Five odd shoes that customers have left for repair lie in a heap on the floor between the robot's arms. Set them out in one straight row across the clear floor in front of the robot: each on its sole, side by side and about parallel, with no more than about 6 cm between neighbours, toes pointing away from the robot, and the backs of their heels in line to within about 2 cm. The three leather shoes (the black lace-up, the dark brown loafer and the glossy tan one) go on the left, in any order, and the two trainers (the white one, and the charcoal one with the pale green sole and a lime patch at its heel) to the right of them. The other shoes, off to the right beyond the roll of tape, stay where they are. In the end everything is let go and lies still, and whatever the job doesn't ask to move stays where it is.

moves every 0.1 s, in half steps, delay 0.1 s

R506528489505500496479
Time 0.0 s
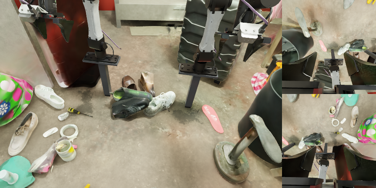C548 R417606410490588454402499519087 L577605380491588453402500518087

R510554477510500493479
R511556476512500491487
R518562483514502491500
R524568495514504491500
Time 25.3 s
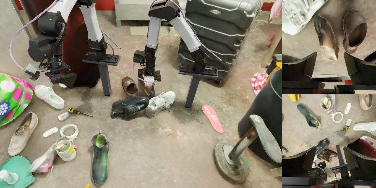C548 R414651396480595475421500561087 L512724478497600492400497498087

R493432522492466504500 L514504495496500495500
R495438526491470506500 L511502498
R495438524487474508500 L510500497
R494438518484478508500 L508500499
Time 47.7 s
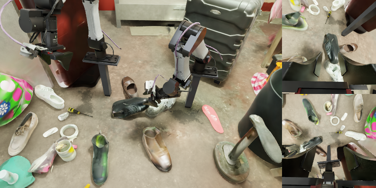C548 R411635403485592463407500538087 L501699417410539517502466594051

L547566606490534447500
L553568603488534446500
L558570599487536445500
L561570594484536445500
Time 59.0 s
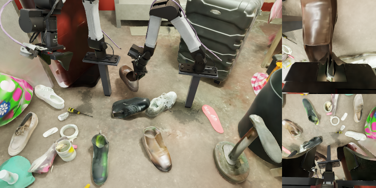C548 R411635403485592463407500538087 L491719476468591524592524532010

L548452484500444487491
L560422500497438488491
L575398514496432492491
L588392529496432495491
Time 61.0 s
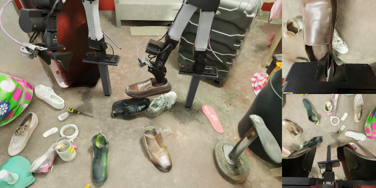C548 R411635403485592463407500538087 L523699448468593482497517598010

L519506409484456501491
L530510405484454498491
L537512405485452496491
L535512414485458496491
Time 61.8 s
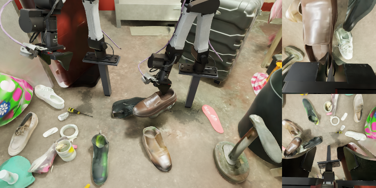C548 R411635403485592463407500538087 L529703427476592470458518589010

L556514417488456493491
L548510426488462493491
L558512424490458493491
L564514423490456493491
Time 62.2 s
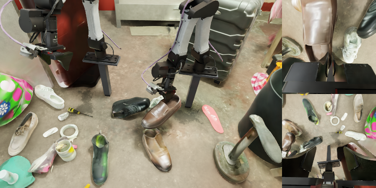C548 R411635403485592463407500538087 L534705417482592466442518579010

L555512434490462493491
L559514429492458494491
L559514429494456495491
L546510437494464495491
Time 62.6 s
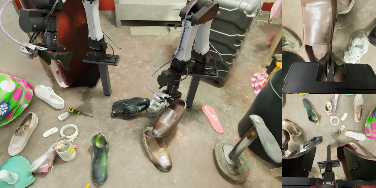C548 R411635403485592463407500538087 L543708409490592463427518565010

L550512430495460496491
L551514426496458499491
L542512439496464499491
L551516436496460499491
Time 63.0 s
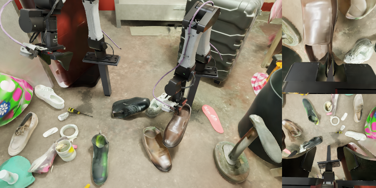C548 R411635403485592463407500538087 L549711400496593463415516550010

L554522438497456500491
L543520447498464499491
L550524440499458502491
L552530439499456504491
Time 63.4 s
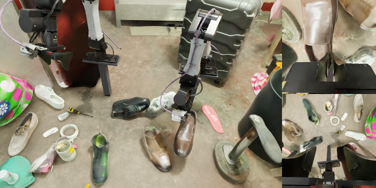C548 R411635403485592463407500538087 L556715393500593464407514535010

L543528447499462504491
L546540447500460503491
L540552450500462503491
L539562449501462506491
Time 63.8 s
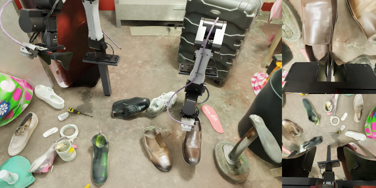C548 R411635403485592463407500538087 L561720385503594465402510519010

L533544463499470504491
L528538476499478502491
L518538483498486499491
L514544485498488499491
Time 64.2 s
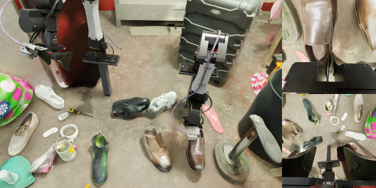C548 R411635403485592463407500538087 L564728381503594466401506509010

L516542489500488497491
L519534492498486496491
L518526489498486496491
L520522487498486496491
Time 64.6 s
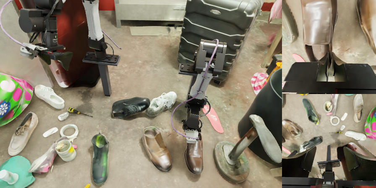C548 R411635403485592463407500538087 L563733381502594467400505508010

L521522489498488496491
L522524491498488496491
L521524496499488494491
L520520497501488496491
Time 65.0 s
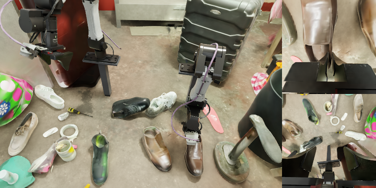C548 R411635403485592463407500538087 L563737379502594465400504507010

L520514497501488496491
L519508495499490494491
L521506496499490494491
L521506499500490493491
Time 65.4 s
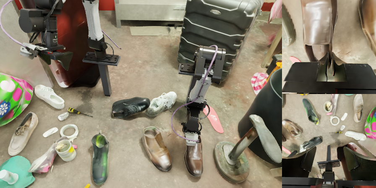C548 R411635403485592463407500538087 L563738379502594465400504507010

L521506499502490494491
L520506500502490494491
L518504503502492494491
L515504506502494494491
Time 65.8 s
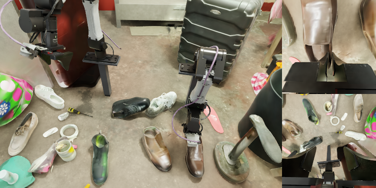C548 R411635403485592463407500538087 L564738378502594465400504504010

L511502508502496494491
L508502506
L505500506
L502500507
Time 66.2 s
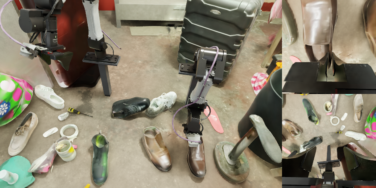C548 R411635403485592463407500538087 L565738378505593465400506502010

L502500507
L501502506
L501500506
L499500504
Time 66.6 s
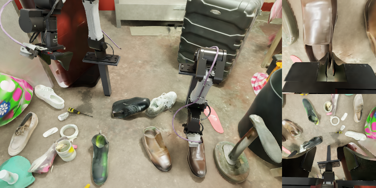C548 R411635403485592463407500538087 L566739378506594465400507502010

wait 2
L502514501500498500491
L501530498500494500491
L501534498
L498530489
L494518478493498502491
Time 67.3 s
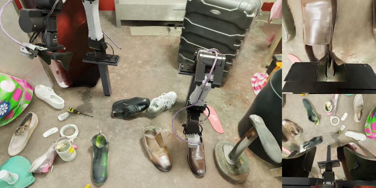C548 R411635403485592463407500538087 L567743382507595470400508500010

L494514468490498503491
L493512470490498503526
L494508478492500501526
L495504484493500502522
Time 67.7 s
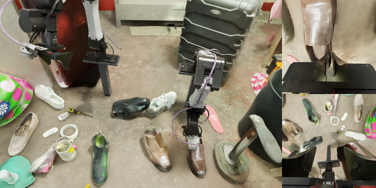C548 R411635403485592463407500538087 L567745380508594467400508499023

L496506499
L494508508
L494508511
L494508511505502504500
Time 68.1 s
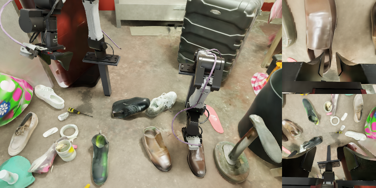C548 R411635403485592463407500538087 L567745377508593464400508499035

L494496511
L494484508
L494468505
L494454508
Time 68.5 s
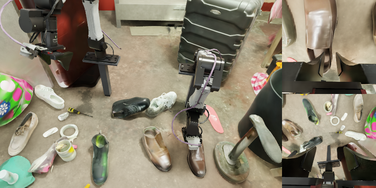C548 R411635403485592463407500538087 L567745378509593465400509499035

L492420501
L489394494
L459386494506498512500
L429390501514496518500
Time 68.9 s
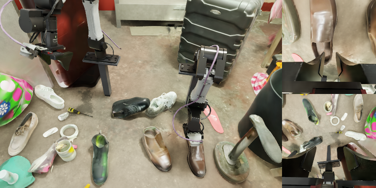C548 R411635403485592463407500538087 L567735377508593464400508498035

L411428518524494521517
L395460529530494523517
L395482536533492523511
L425486536529492517500
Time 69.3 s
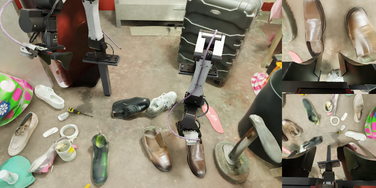C548 R411635403485592463407500538087 L555725374502594467400501496051

L427492543529492517500
L422498549534494518500
L408502551535496519500
L424504548531498516500
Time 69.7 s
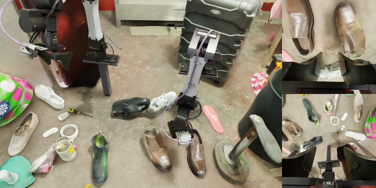C548 R411635403485592463407500538087 L545723375497597474400494492051

L429496547522496504500
L427488543512494494500
L415480533504496488500
L436484524501496488500
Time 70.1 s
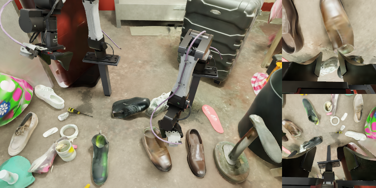C548 R411635403485592463407500538087 L530723378491598480401490492051

L449486524498490483500
L456488525495484481500
L450488522493482480500
L453490522493486482500
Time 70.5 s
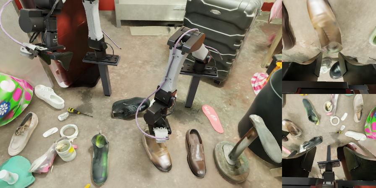C548 R411635403485592463407500538087 L517720379495597475401493490051

L467506523496488485500
L489518522498488486500
L497526520498490486500
L495522519498492486500
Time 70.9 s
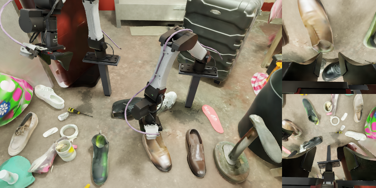C548 R411635403485592463407500538087 L509720381499596471401495487051

L491514516497494490500
L490510510497496490500
L494508511499496492500
L494510511499496492500
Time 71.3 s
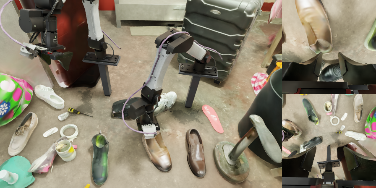C548 R411635403485592463407500538087 L506723382502595469401497484051

L498512513499498492500
L499510514499498492500
L502506511500498490500
L504502508500498493500
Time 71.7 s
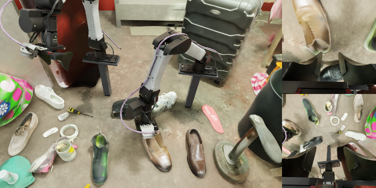C548 R411635403485592463407500538087 L504725383503595468402497483051

L505500506500500493500
L510500510502500491500
L510500510502500491500
L508500509502500494500
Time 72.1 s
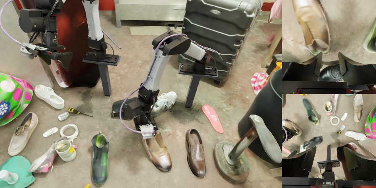C548 R411635403485592463407500538087 L504725383504594467402498482051

L507500508
L505502506
L503500502
hold
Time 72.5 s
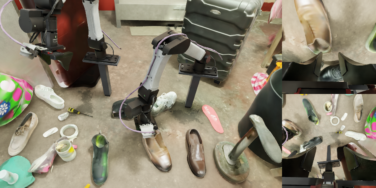C548 R411635403485592463407500538087 L505725383505594468402500482051

hold
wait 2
L498512499
L495522496500498500500
L495538496
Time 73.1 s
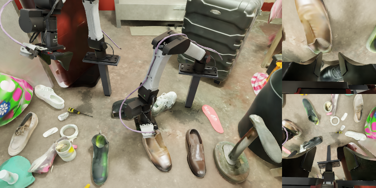C548 R411635403485592463407500538087 L505725384506595468402500482051

L494546495
L494548495
L487548490496500505500
L482546487494500508500
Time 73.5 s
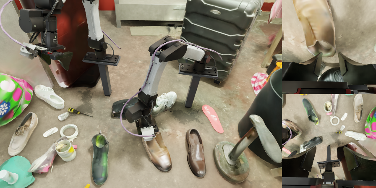C548 R411635403485592463407500538087 L507734386510595471402505481051

L479546484494500508500
L481538485494500508500
L479532484494500508500
L482516487494500508500
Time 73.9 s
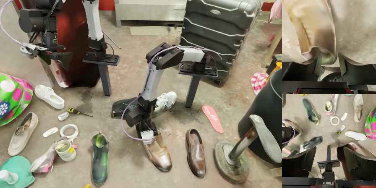C548 R411635403485592463407500538087 L507741385510595471402505481051

L482506484494500508500
L482500487494500508460
L484498488494500508460
L486498489495500506463
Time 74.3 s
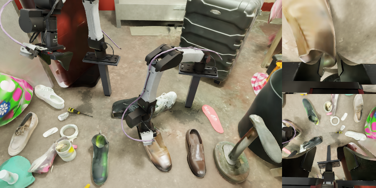C548 R411635403485592463407500538087 L506743385508595470402503481026

L494500491496500502486
L496500492496502502488
L498500493499502502488
L499500494499502502488
L491482496
L480464497
L466432499
L450402500
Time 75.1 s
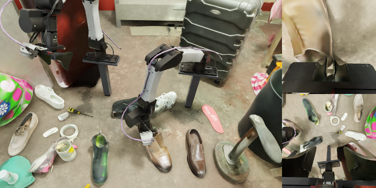C548 R411635403485592463407500538087 L505743384508595469402502480013

L450404497
L451408488495500506490
L457420477491498508490
L468432476492496507490
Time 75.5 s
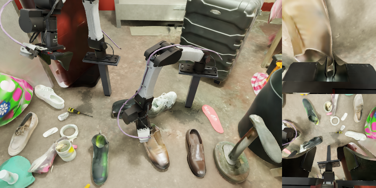C548 R411635403485592463407500538087 L502739387509595471401504483013

L473438479494496505490
L471438478494496505490
L470442477492496507490
L470450477491498508490
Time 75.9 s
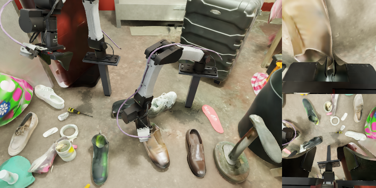C548 R411635403485592463407500538087 L502736387509595472402505482013

L478466483492498507490
L490486490
hold
L509508502
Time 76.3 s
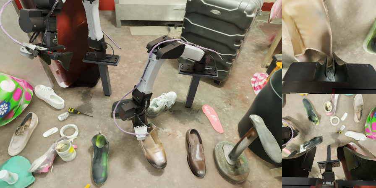C548 R411635403485592463407500538087 L498730384505595469402499481013

L509508502
L506508499
L506508499
L506506499
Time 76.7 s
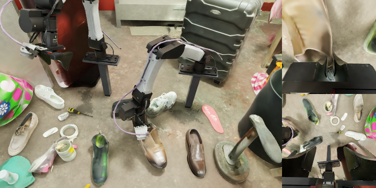C548 R411635403485592463407500538087 L498730384506595469402500481013

L504506501
L504506501
L504506501
L503506502
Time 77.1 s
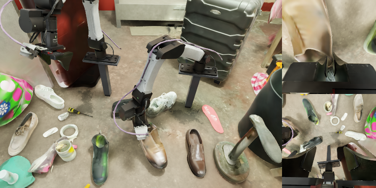C548 R411635403485592463407500538087 L498730384506595468402500481013

L503506502
L503506502
L503506502
L503506502
L503506502
L505512504501508498490
L504518505501516498490
L505524506501524498490
L505530506501528498490
L506534509502532497490
L504536511504532498490
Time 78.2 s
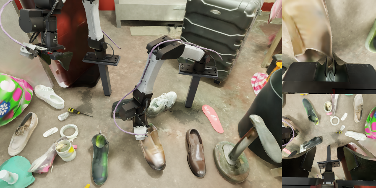C548 R411635403485592463407500538087 L498731384504594467401500489013

L503528510506526499490
L500526510504526501490
L497528510505528504490
L496526512506524505490
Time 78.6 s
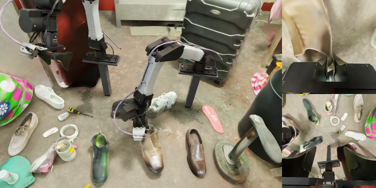C548 R411635403485592463407500538087 L499733384503594466400503498013

L496524512506518505490
L496520512506512505490
L496516509506508505490
L496516509506506505490
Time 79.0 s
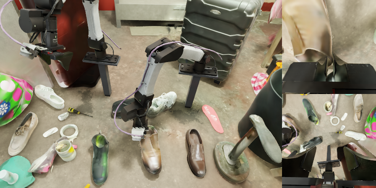C548 R411635403485592463407500538087 L500734384501594466400503505013

L496516509506506505490
L496512509506506505490
L498508506505504504490
L498502503
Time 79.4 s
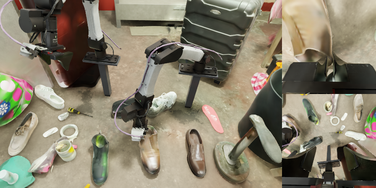C548 R411635403485592463407500538087 L499736385499595468400502508013

hold
hold
hold
hold
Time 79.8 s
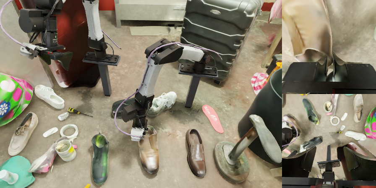C548 R411635403485592463407500538087 L499736386497595468400500509013

hold
L498516496
L494534491
L494538491
L488530489
R520520487502490501500 L484514485
R538540476502480504500 L482516484
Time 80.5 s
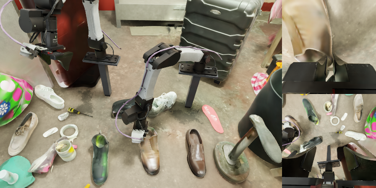C548 R411635403485592463407500538087 L500742387500595470400503510013

R535542477502480504500 L485514486
R545550481501474506500 L488514489498498503526
R545550487500470507500 L489512492500500503526
R553556490498466509500 L490512493500500503522
